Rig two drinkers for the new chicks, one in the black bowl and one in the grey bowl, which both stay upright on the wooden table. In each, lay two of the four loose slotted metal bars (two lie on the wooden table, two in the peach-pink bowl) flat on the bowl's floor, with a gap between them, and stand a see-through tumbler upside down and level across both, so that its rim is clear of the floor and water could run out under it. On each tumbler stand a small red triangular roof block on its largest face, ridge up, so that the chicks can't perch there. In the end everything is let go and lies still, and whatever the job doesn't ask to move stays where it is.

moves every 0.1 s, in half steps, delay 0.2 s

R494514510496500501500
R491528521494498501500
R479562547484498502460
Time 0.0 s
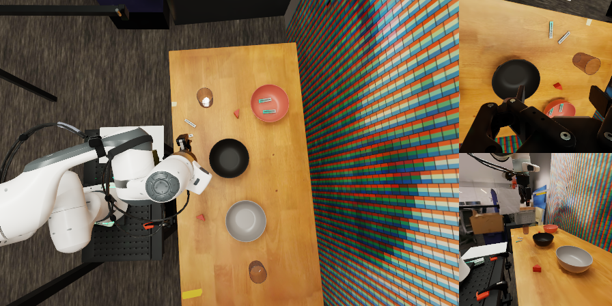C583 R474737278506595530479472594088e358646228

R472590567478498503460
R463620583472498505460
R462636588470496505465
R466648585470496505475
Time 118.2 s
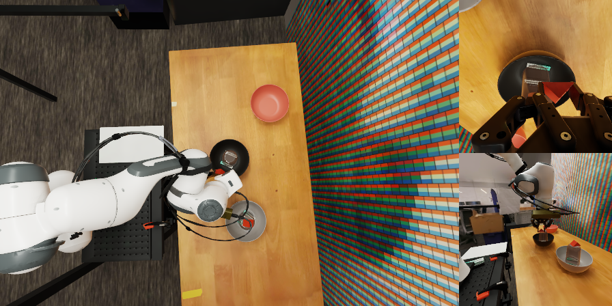C583 R498778267507591541403497522040e401647236

R553492555548492484490
R549506539540494488490
R537530515525496492490
R526548498513498495490
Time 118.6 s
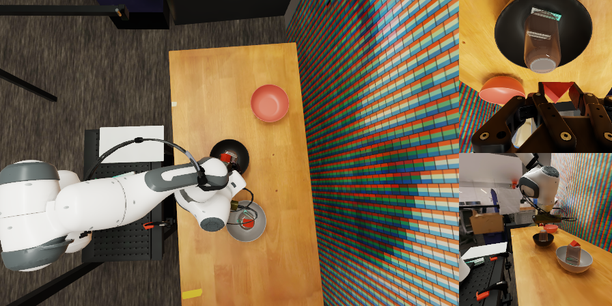C583 R503774281510575566401498517040e406649237

R517550487
R510546483
R508528483
R510514481
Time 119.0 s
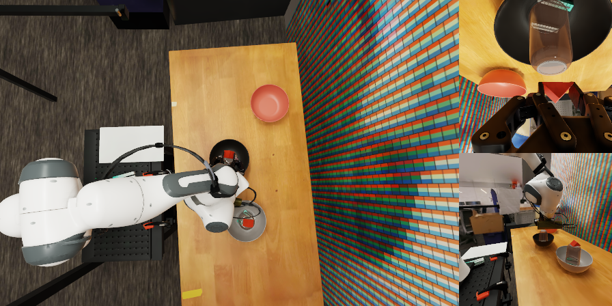C583 R505780283510570570401498515040e413651239

R510506481
R510502481
R507502480
R505504480
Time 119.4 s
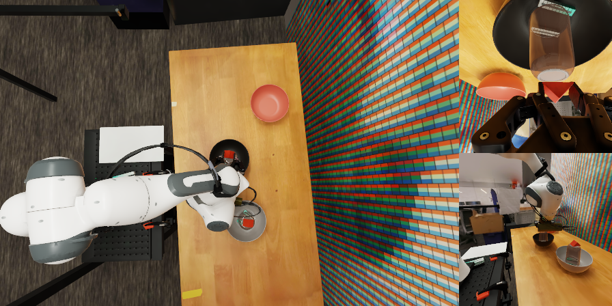C583 R505781283509570570401498515040e415652239

R505504480
R503504487
R500504494
hold
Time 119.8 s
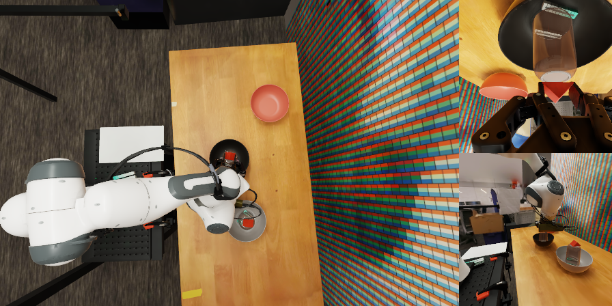C583 R506781280511570570401499516040e415652238

R497502503
hold
hold
hold
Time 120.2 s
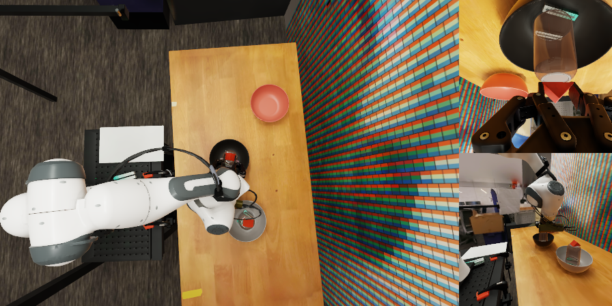C583 R506781281511570571401499515040e415652238

hold
hold
hold
hold
hold
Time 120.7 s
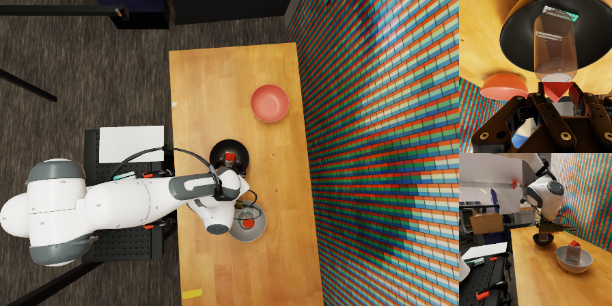C583 R506782280511570570401500516040e415652238

hold
R500498500500500500524
R500498500500500500524
R500498500500500500524
R500498500500500500518
R497478488500500500509
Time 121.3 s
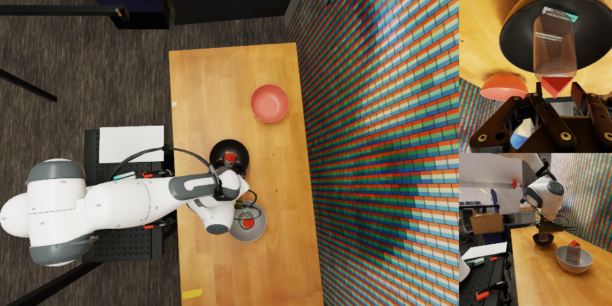C583 R506782280511570570401500516055e415652238

R496456476
R493408454
R485366434
R478338436500500502524
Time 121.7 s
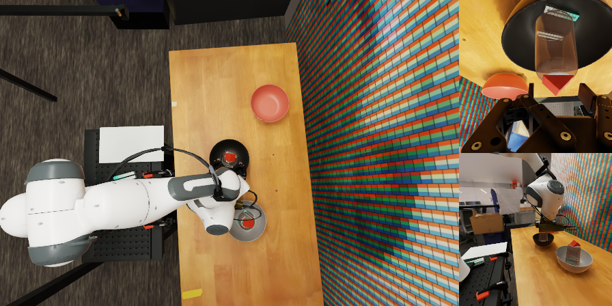C583 R507779278512571570401501516064e412651237

R473326443503500503524
R469356460501500504522
R468392473501500506512
R471442483500500506500
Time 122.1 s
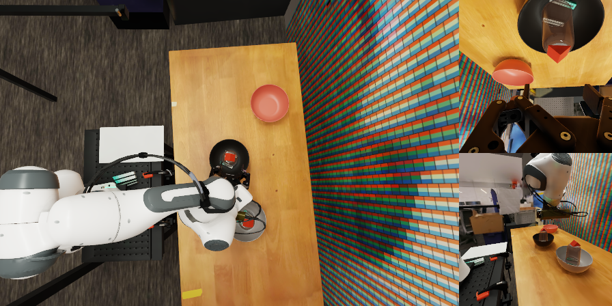C583 R508756271514570570401503516084e401646233

R474476488500498508500
R479496489500498508500
R481502488500498508500
R484502487498498509500
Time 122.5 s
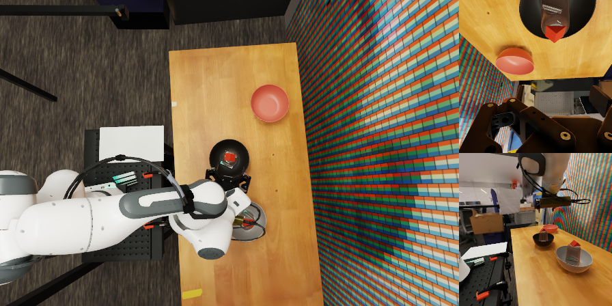C583 R506749270514570570401504517088e393645231

R486500487500498508500
R489498488500500506500
R494496493
R499494496
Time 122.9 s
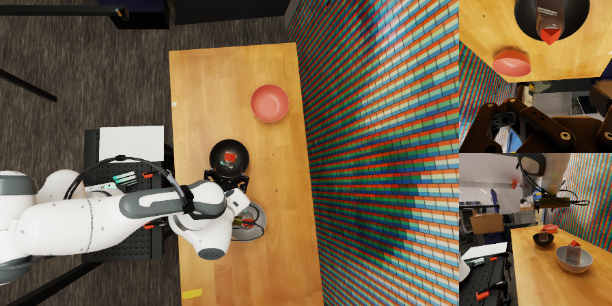C583 R505749269512571570401501516088e393645231

R500494500
R500496502
hold
hold
